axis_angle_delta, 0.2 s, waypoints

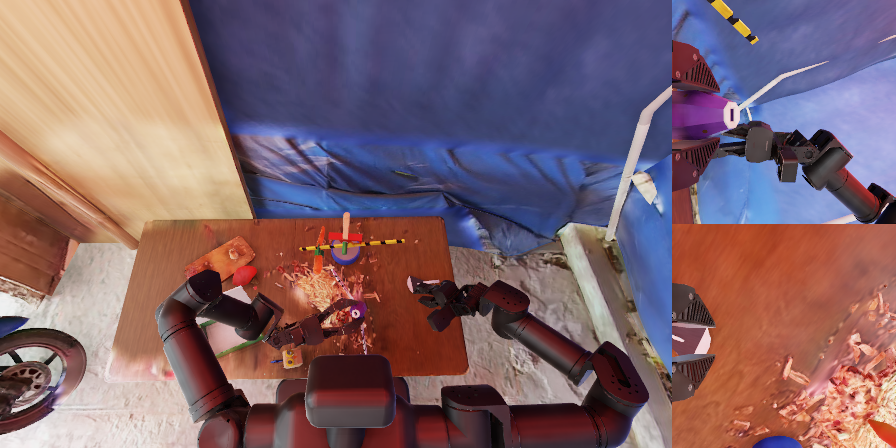R 371 -267 98, 27 36 -89, 74 52 43, 26. L 291 -48 232, 35 -94 6, -88 -35 -32, 44. Camera 64 8 1268, 45 1 -90, -1 -100 -1

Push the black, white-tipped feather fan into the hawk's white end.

right position: 1.8 -1.4 -0.6; rotation: -0.36 0.52 -0.77 9.0; gripper: 2.6
left position: 0.0 0.0 0.0; rotation: -0.34 -0.94 0.00 0.8; gripper: 0.0
